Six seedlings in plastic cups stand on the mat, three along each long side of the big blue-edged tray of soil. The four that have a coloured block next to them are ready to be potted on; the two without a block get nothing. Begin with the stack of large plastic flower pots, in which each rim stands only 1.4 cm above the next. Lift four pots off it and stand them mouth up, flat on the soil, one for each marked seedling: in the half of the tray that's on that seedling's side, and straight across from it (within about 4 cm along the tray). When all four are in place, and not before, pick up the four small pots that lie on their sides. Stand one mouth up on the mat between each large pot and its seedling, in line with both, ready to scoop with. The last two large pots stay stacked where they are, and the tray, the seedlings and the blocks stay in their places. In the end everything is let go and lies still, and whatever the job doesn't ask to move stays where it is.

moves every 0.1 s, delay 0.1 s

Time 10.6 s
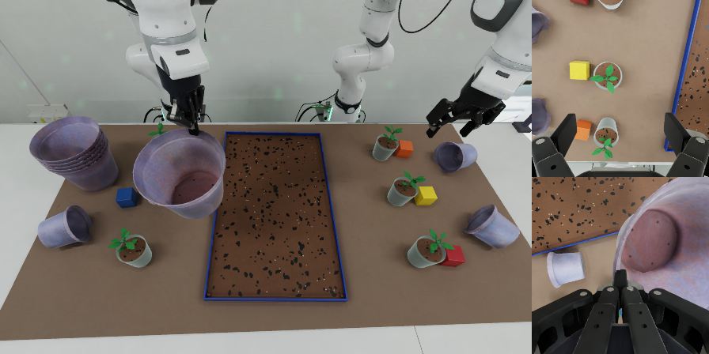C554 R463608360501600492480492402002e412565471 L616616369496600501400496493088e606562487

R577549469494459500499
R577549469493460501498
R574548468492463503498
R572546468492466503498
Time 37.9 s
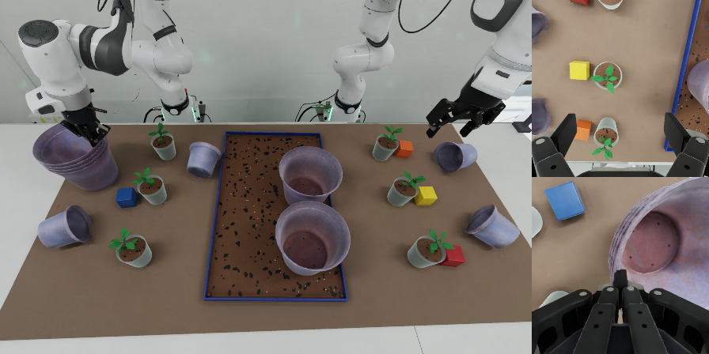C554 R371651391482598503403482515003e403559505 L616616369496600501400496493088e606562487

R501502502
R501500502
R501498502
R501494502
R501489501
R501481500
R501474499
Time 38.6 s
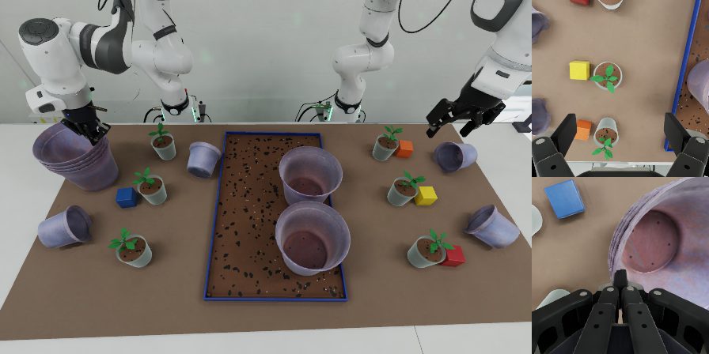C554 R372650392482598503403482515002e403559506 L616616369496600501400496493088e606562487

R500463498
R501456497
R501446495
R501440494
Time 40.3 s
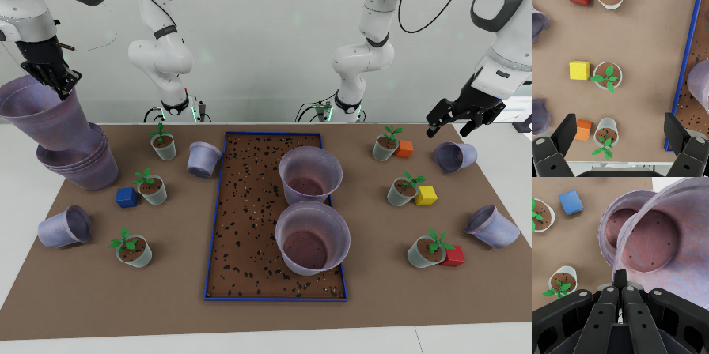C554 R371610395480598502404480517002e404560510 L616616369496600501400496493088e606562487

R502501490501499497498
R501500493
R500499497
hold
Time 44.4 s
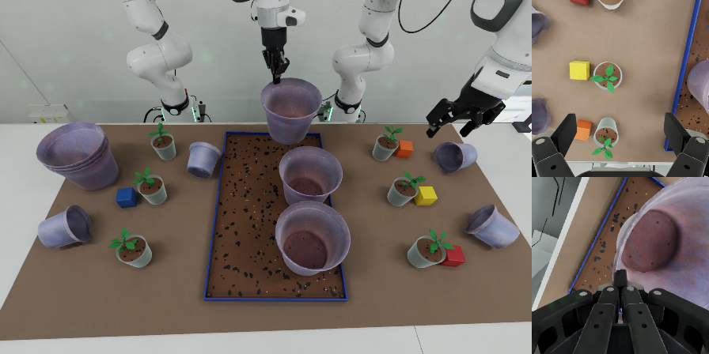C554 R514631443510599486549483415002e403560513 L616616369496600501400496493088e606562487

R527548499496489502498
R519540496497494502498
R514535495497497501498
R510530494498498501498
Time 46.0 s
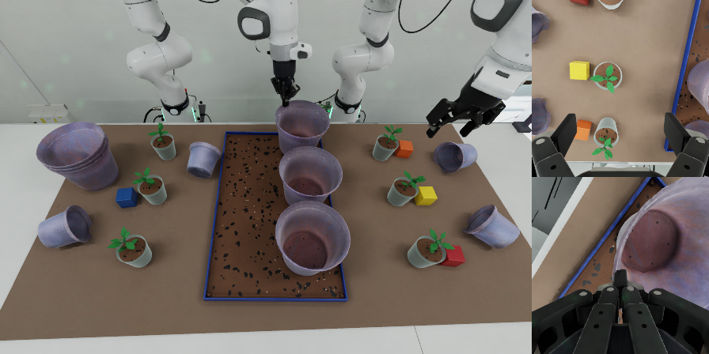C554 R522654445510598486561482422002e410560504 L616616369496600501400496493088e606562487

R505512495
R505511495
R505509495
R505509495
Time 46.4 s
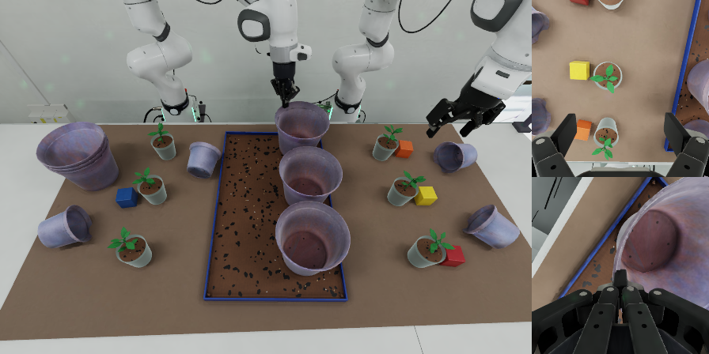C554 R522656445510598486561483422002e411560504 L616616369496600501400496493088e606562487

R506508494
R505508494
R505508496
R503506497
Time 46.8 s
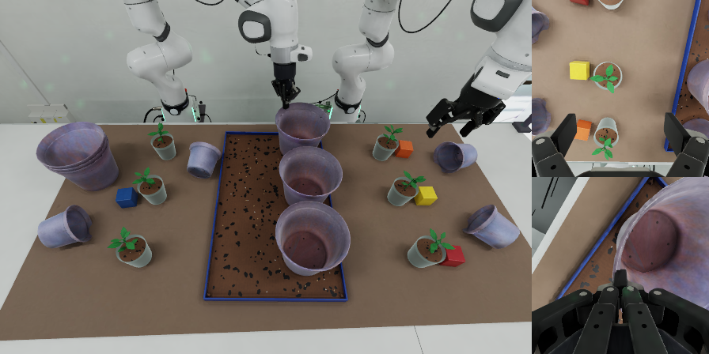C554 R523657445510598484560481422002e411560503 L616616369496600501400496493088e606562487

R501502497
R500499497
R499499498
R499498498
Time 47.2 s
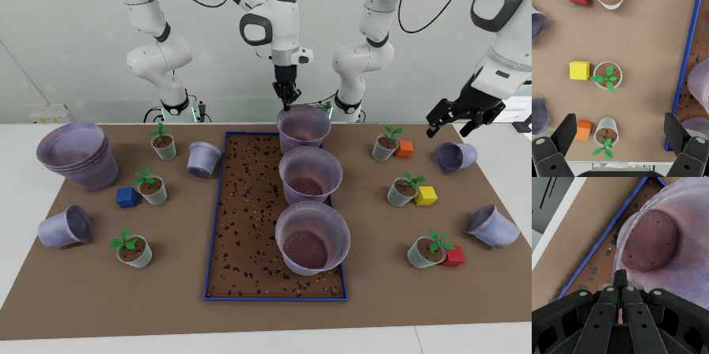C554 R523658444510598484560481422002e412560502 L616616369496600501400496493088e606562487

R499498499
R499498499
hold
hold
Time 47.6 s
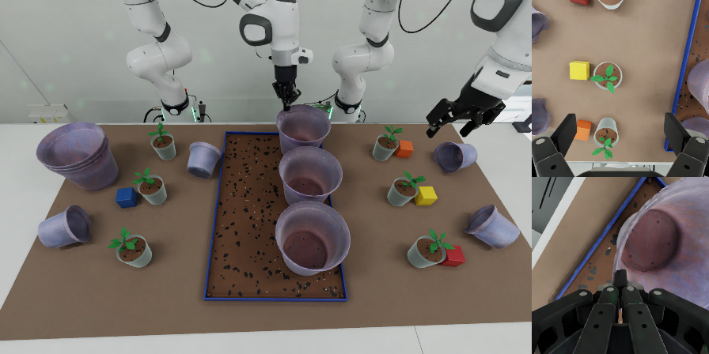C554 R523658444510598484560481422002e412560502 L616616369496600501400496493088e606562487

hold
hold
hold
hold
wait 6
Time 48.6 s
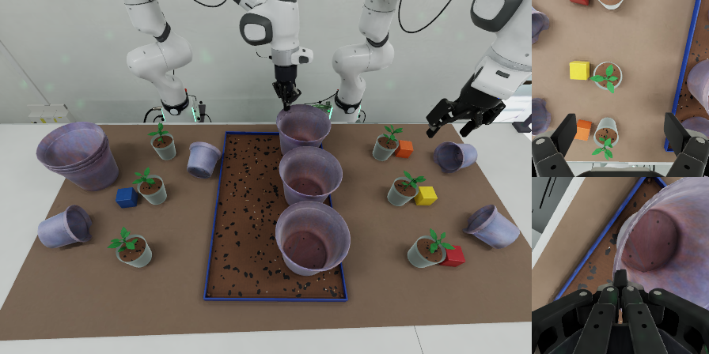C554 R523658444510598484560481422002e412560502 L616616369496600501400496493088e606562487

R500500500500500500540
R500500500500500500540
R499490502500500500540
R497481503500500500538
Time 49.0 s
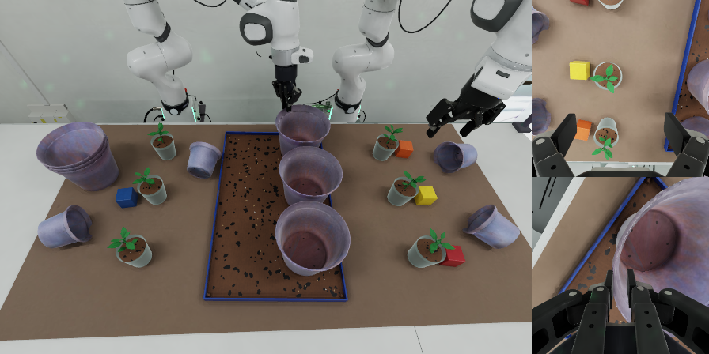C554 R523658444510598484560481422023e412560502 L616616369496600501400496493088e606562487

R495466505500501500525
R492454506501502499512
R487442506502507499500
R483435505504511498500
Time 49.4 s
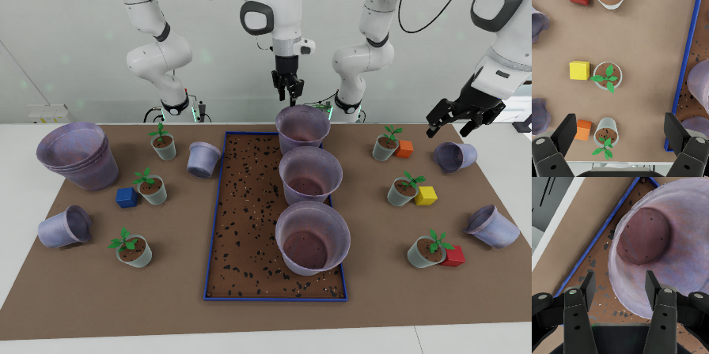C554 R523649444509598482559481421055e410560505 L616616369496600501400496493088e606562487

R474431500505517497500
R466429495506522497500
R450438488506527497500
R438447483507530496500
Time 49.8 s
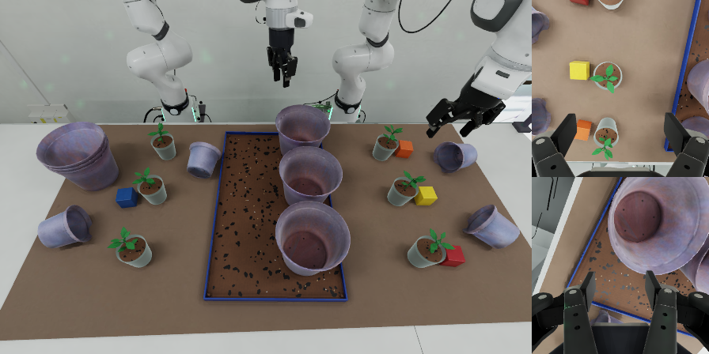C554 R516630443506598483548482414055e406560510 L616616369496600501400496493088e606562487

R428463479507533496500
R421474478507534496500
R418486478506536496500
R417496478506537496500
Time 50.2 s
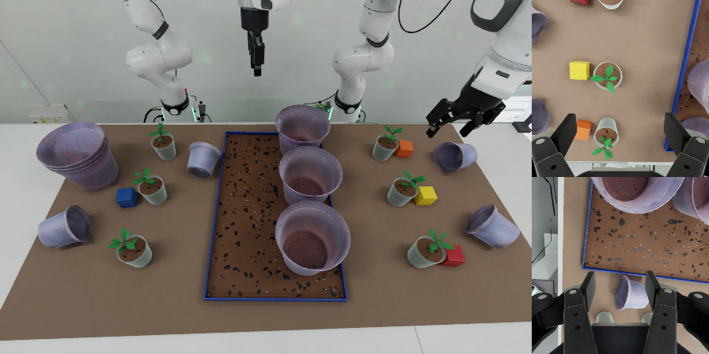C554 R495614434501599485518485403055e400561517 L616616369496600501400496493088e606562487

R416504479505539496500
R416508479505539496500
R416509479503540497500
R416509478503541498500
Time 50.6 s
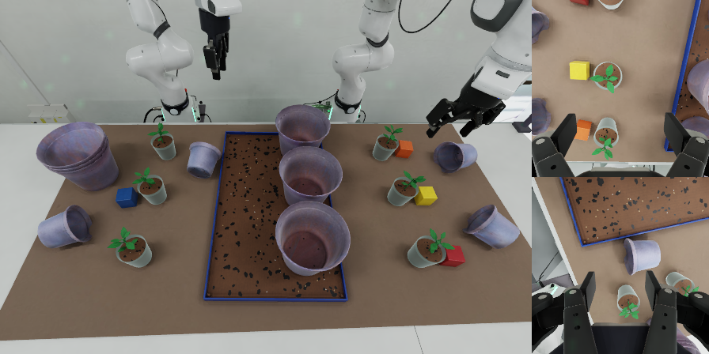C554 R465611424496599490474490404055e397563524 L616616369496600501400496493088e606562487

R415510477501541499500
R414510476501541500500
R414514475500540501500
R415516475500539501500
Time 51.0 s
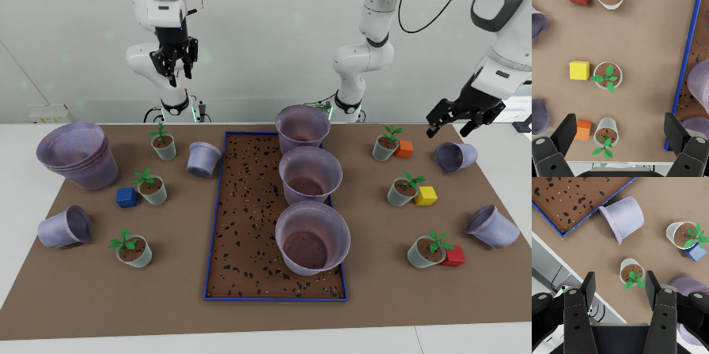C554 R439611415493600495437491423055e399564528 L616616369496600501400496493088e606562487

R417522475499538502500
R419526474499538502500
R423534471498536502500
R426541468498535502500
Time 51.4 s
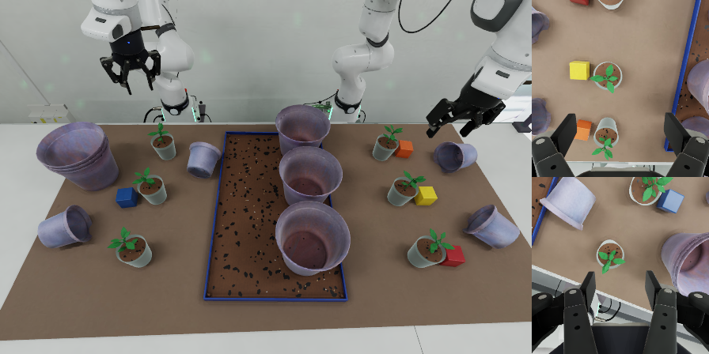C554 R411615408488599498412489455055e402564527 L616616369496600501400496493088e606562487

R432549468498532502500
R438554469499529502500
R446554472499525502500
R451552475499522502500
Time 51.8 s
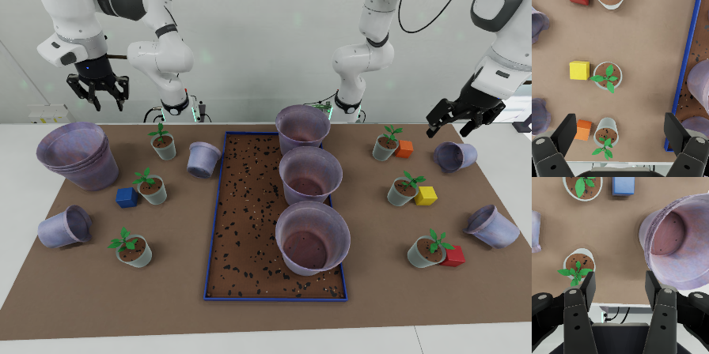C554 R389626401485599500402485486055e404562520 L616616369496600501400496493088e606562487

R461547479498518501500
R469543483498514501500
R478537487498511501500
R484533490499509501500
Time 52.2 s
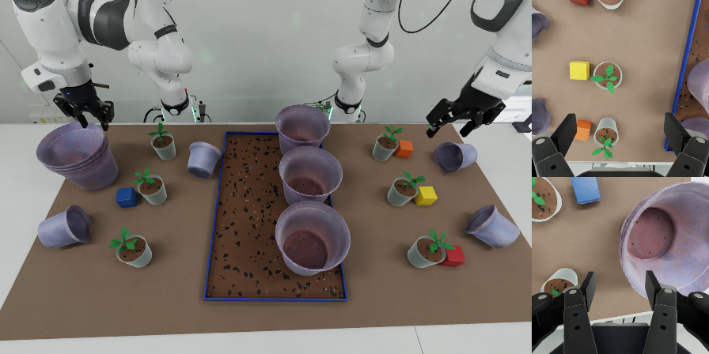C554 R377637396483599502401483503055e404560513 L616616369496600501400496493088e606562487

R490530492499507500500
R492528493499506500500
R494526494498505500500
R495525495498504500500
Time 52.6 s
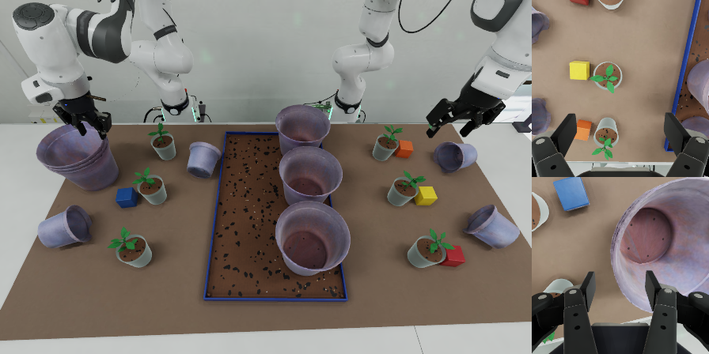C554 R373644394482598503402482512055e404560509 L616616369496600501400496493088e606562487

R497523496499503500500
R498522497
R498520497
R498519497
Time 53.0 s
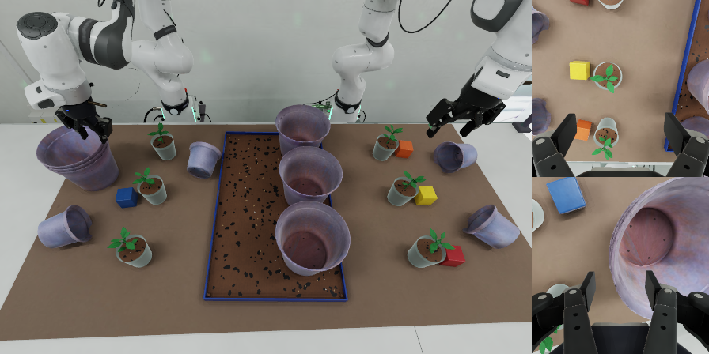C554 R372647393482598503403482514055e403559507 L616616369496600501400496493088e606562487

R498518497
R499518497
R499517497
R499517497
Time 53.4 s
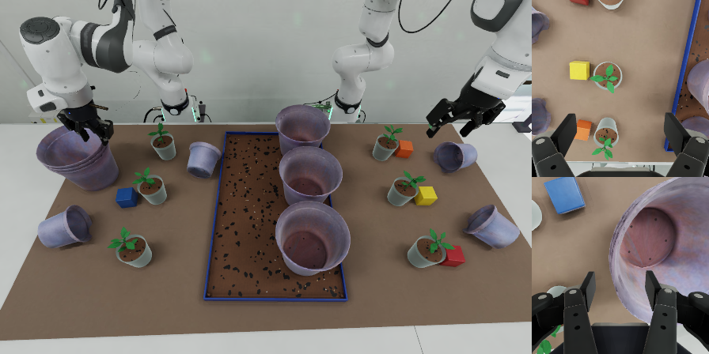C554 R372650393482598504403482514055e403559507 L616616369496600501400496493088e606562487

R499516497
R499516497
R499514497
R499513497
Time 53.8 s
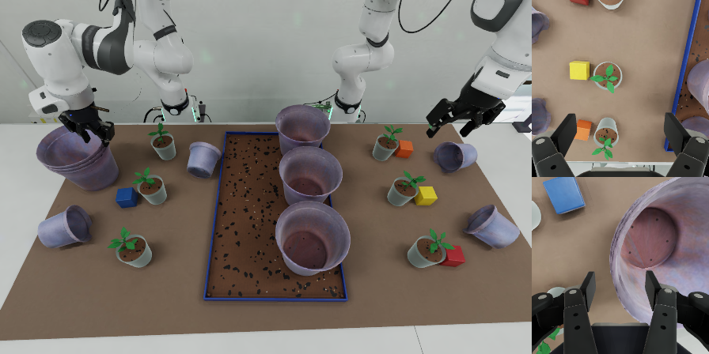C554 R372651393482598504403482514055e403559506 L616616369496600501400496493088e606562487

R499512497
R499512497
R499512497
R499511497
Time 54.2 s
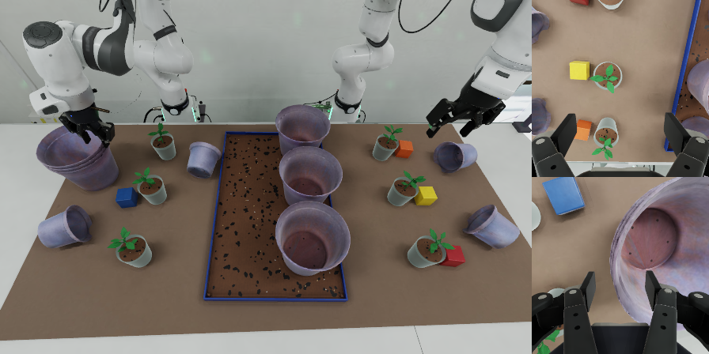C554 R372652393482598503403482514055e403559506 L616616369496600501400496493088e606562487

R499507498
R500503499
hold
R501498500
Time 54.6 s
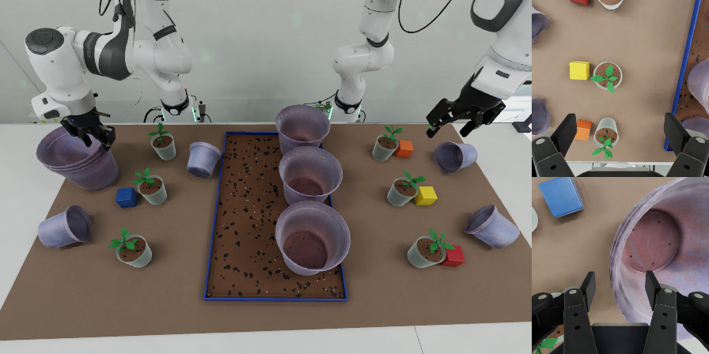C554 R371655393482598503403482515055e403559505 L616616369496600501400496493088e606562487

R502498500
R502498500
R502498500
R502498500
R501498500
R501498500
R500498500
R500498500
R500498500
R499498500499500500460
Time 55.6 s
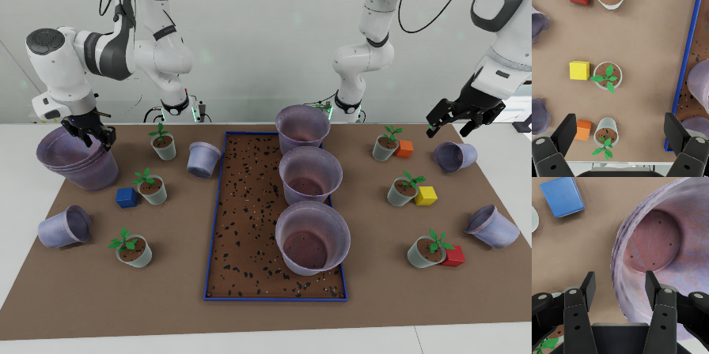C554 R372655392482598503403482515055e403559505 L616616369496600501400496493088e606562487

R499498500499500500460
R499498501500500500460
R500498501500500500464
R500498501500500500480
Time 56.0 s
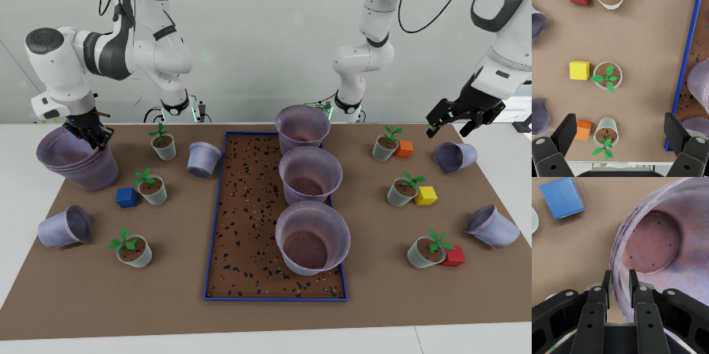C554 R371655392482598503403482515017e403559505 L616616369496600501400496493088e606562487

R500499502500500500489
R500499502
R500499502
R500497502
R500495502
R501491502
R501487502
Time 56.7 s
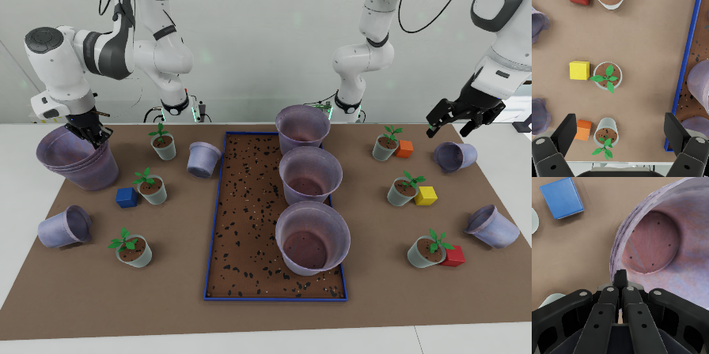C554 R371654392482598502403482515002e403559505 L616616369496600501400496493088e606562487

R501480501
R500474501
R501466500
R501460499
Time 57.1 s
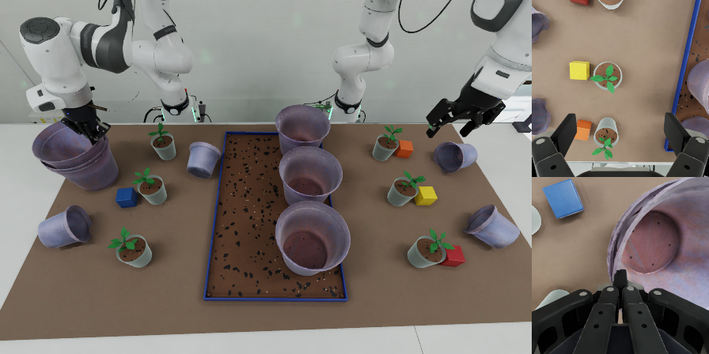C554 R371649393482598502403482516002e403559507 L616616369496600501400496493088e606562487

R501451499
R502444499
R502440498501497499498
R503439497501497498498
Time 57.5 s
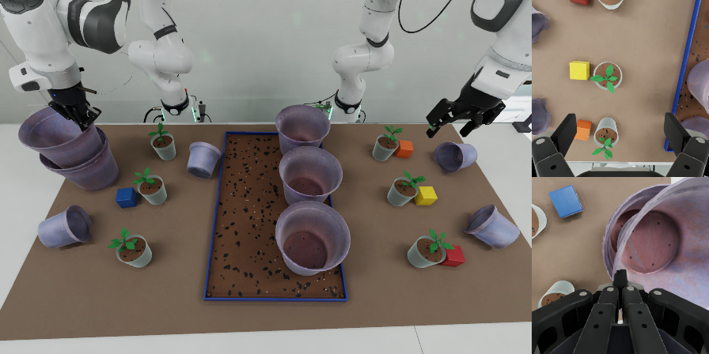C554 R371634393481598502403481517002e403560510 L616616369496600501400496493088e606562487

R503447496501497498498
R503455496501497498498
R504470495502497497498
R504482495502497497498
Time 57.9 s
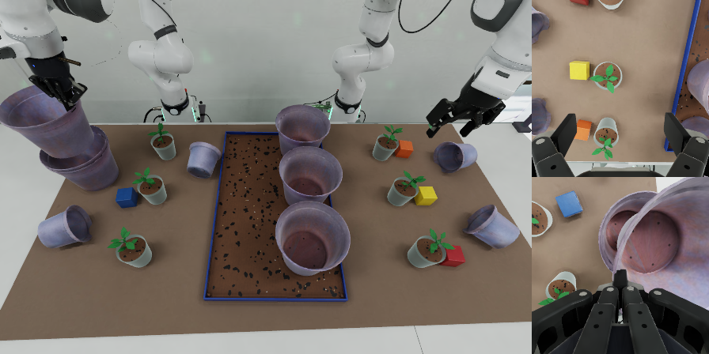C554 R370617394480598501404480518002e404560511 L616616369496600501400496493088e606562487

R505493494502496497498
R505500493502496497498
R505503492502496497498
R505504493502497497498
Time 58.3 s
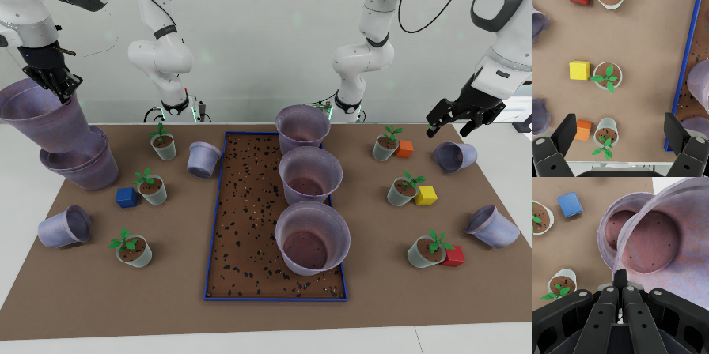C554 R370613394480598501404480518002e404560511 L616616369496600501400496493088e606562487

R505504493502497497498
R504504493502497497498
R504503493502498497498
R502502494
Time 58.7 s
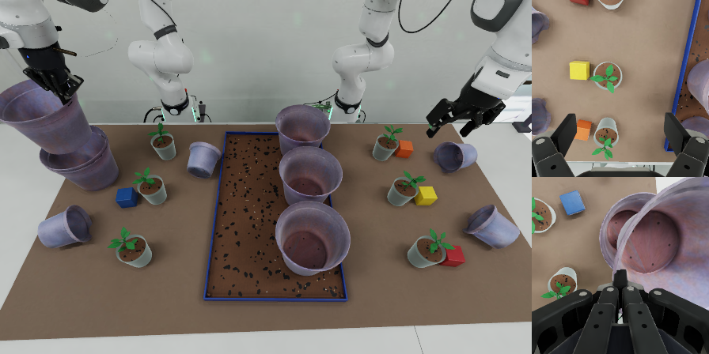C554 R371613394481598502403481515002e403560510 L616616369496600501400496493088e606562487

R501501496
hold
hold
R499499502
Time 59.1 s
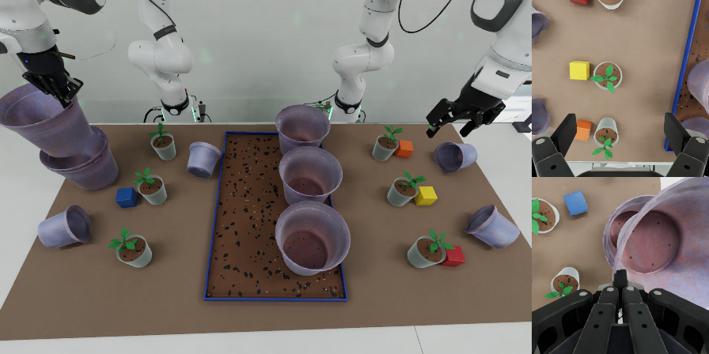C554 R372614392483598503403483514002e403559507 L616616369496600501400496493088e606562487

R499499502
R499499502
R499500502
R499500502
R499500502
R499500502
R499500502
R510497503500498500498
R520493503500495500498
R536491503500491500498
R549488503500487500498
